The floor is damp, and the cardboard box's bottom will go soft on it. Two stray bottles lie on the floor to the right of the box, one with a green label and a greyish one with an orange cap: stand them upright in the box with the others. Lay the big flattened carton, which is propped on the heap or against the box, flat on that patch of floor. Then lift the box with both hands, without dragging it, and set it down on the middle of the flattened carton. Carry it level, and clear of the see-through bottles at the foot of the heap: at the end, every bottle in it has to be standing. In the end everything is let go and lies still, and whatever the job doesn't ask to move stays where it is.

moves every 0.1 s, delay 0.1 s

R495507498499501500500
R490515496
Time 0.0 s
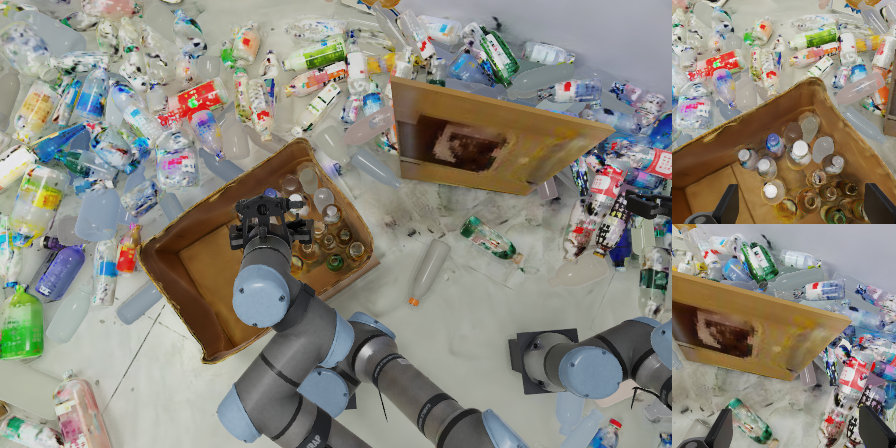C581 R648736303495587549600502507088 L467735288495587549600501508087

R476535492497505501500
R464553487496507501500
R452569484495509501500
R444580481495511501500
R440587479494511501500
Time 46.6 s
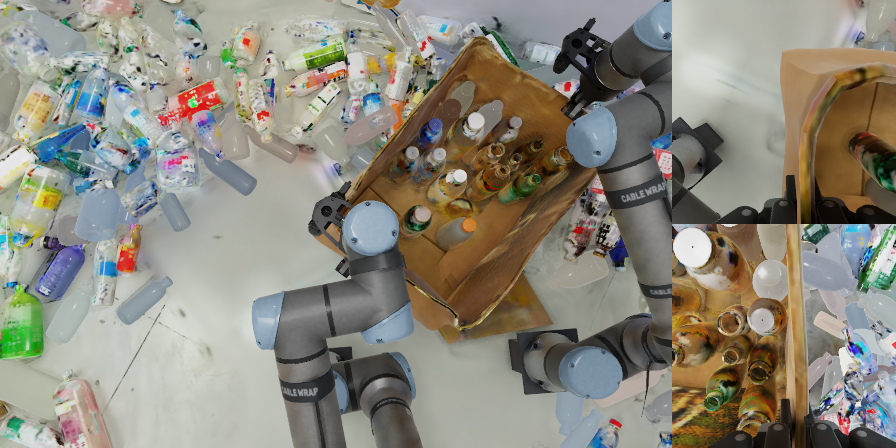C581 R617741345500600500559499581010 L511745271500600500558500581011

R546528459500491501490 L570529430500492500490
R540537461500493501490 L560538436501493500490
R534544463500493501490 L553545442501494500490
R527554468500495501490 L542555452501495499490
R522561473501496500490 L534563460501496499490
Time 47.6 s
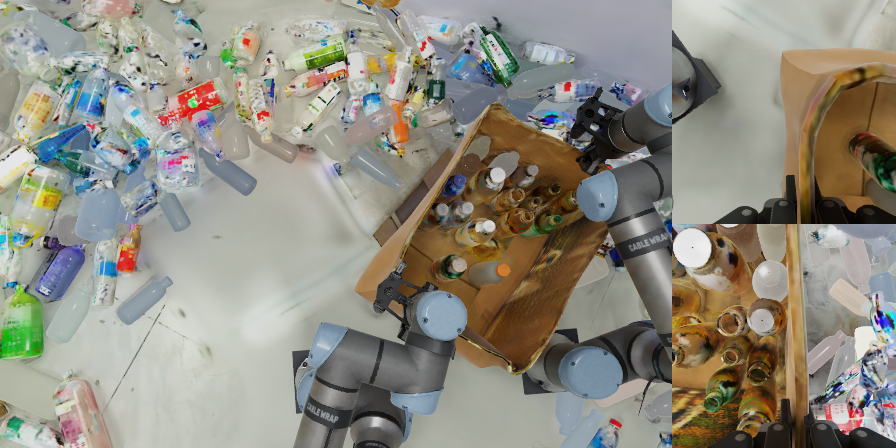C581 R636772328501600500550499587010 L539776242501600499549500587011

R501565497 L503566497
R500556498 L502556498
R500548499 L501548500
R500537499 L501537500
R499528500 L501529500
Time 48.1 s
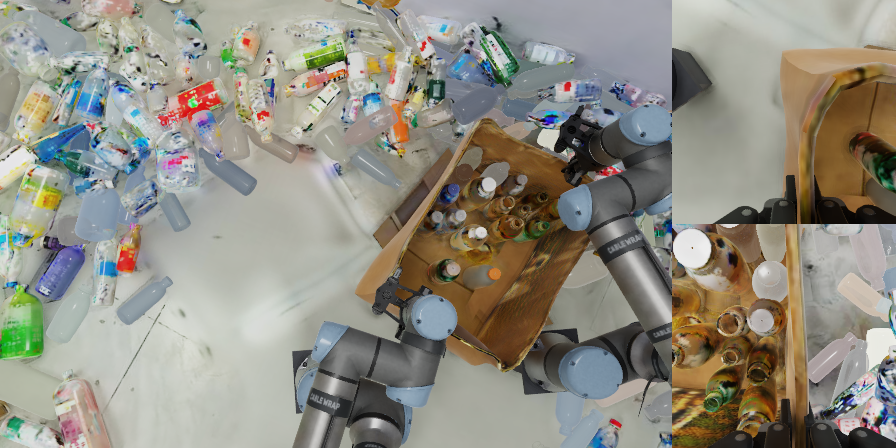C581 R636790327501600501550499587010 L540794241501600499549500587011

R499519500 L501520500
R499513500 L501513501
R499507500 L501508501
R499504500 L501504501
R499502500 L501502500
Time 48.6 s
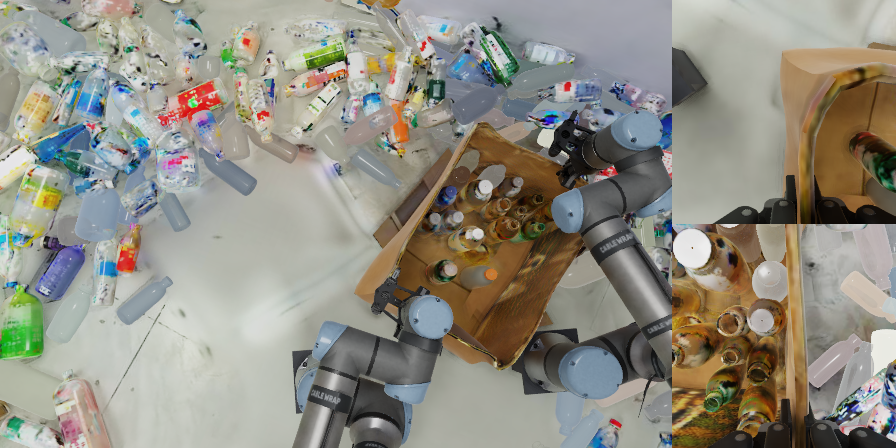C581 R636796327500600501550499587010 L540801241501600500549500587011

hold
hold
hold
R500500499499499500540 L501500500501500500540
R500501499499499500540 L501500500501500500540
R500501499499499500540 L501501501501500500540
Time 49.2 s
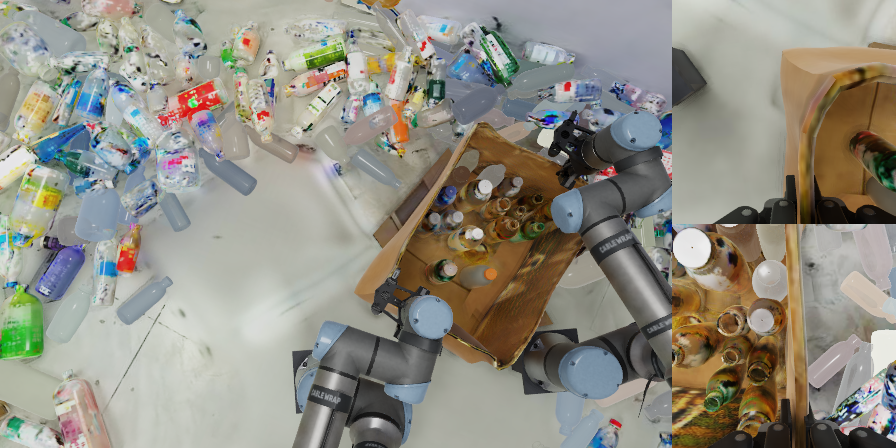C581 R636797327500600501549499587010 L540801241501600500549500587011

R499501499500500501540 L500501501500500500540
R500492501500500500540 L500493500500500500540
R500483501500500500536 L500484500500500500531
R500461501500500500521 L500462500500500500519
R500441501501500500520 L500442501500500500519
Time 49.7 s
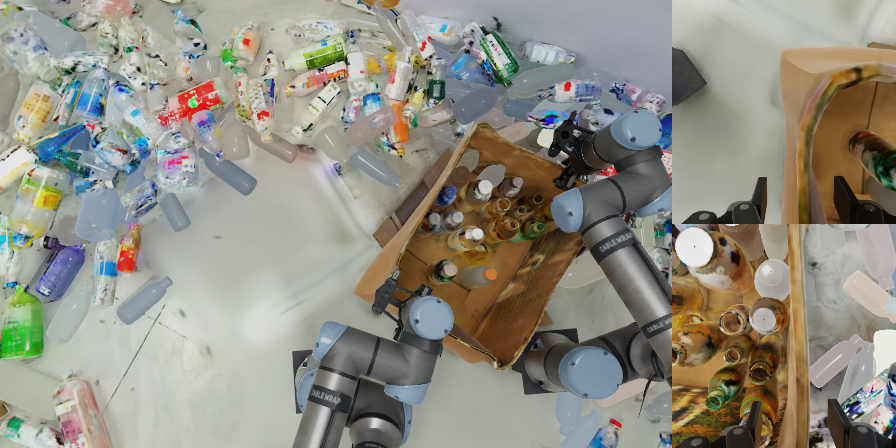C581 R636796326500600500549500587054 L540800241501600500549500587056

R500425501501500500512 L500426500500500500509
R500415500 L499417500
R500424500 L499425500
R500436499 L499437499
R500456499 L499457500
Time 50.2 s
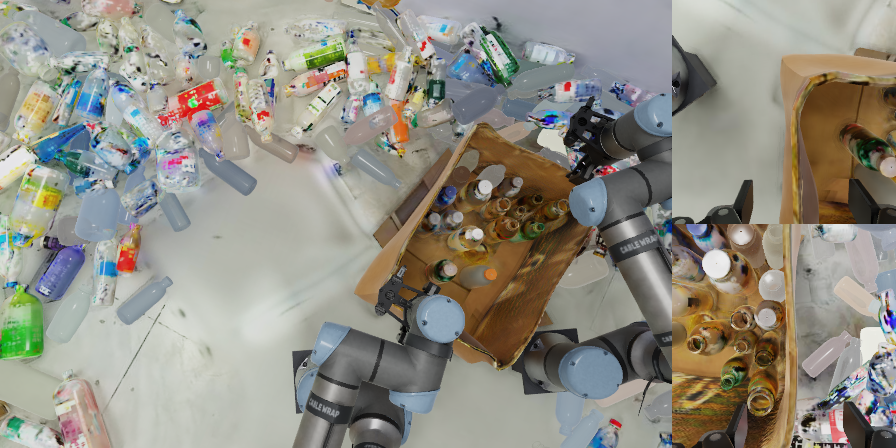C581 R636776327500600500549500587070 L540780241501600500549500587070

R500472499 L499473500
R500484500 L500486500
R500491500 L500493500
R500495500 L500496500
L500498500
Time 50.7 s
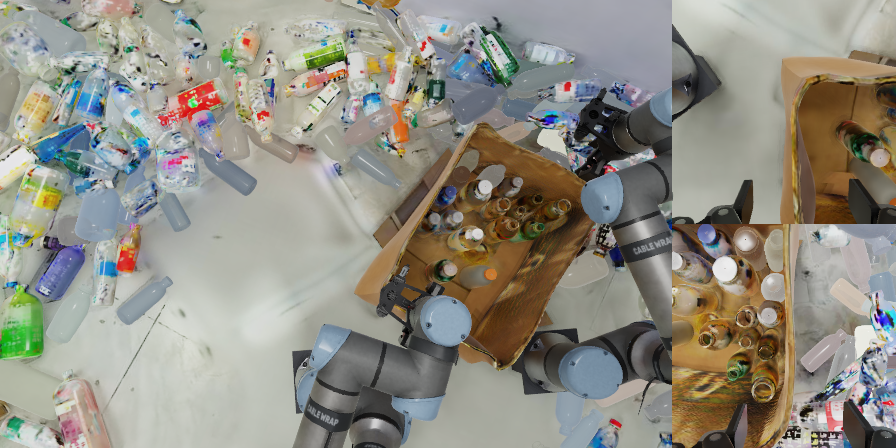C581 R636767327500600501549499587070 L540772241501600500549500587070

hold
hold
hold
hold
hold
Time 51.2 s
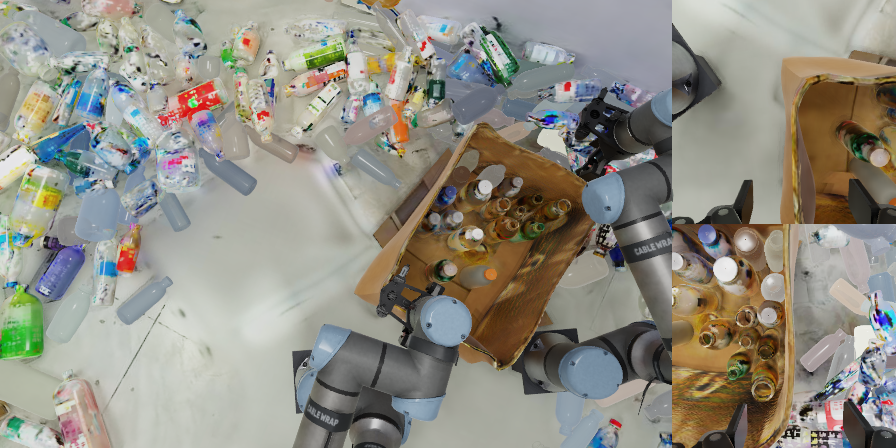C581 R636767326500600501549499587070 L540771241501600500549500587070

hold
hold
hold
hold
hold
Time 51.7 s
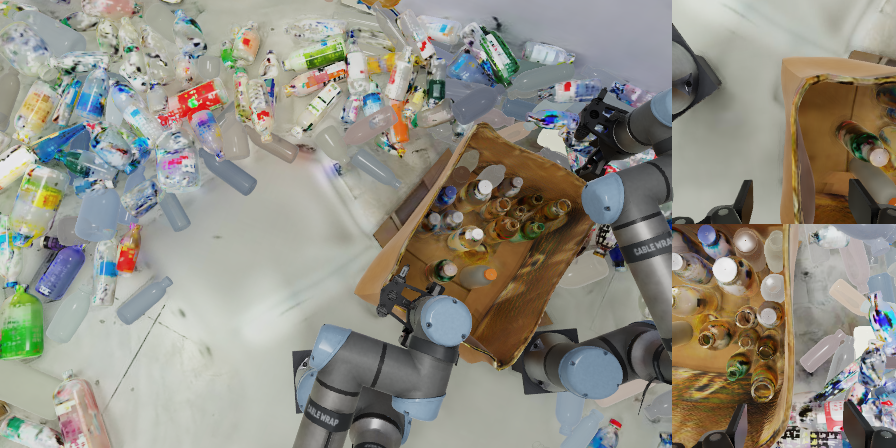C581 R636767327500600501549499587070 L540771241501600500549500587070

hold
hold
hold
hold
hold
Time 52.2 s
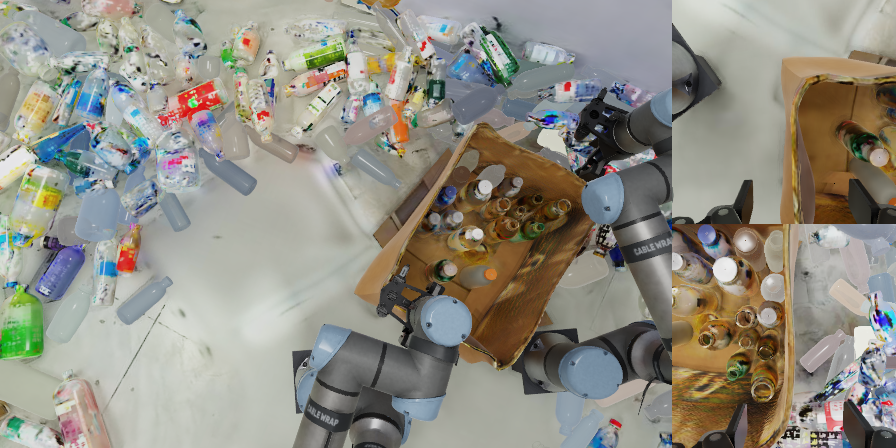C581 R636767327500600501549499587070 L540771241501600500549500587070

done
